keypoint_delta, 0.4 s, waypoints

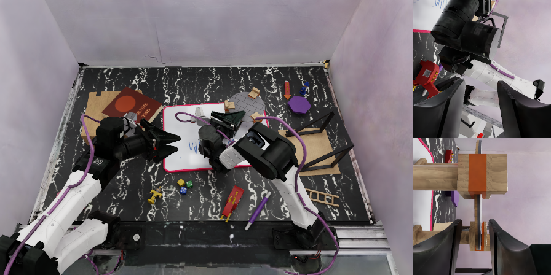R 127 819 575, 48 1 88, 1 -100 1, 34. L -91 708 400, 74 39 55, 24 -92 32, 42. Camera 930, 1 86 51, 100 -1 0

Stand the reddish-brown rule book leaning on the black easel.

R470496458495506502495497502 L450448438500496503497504501
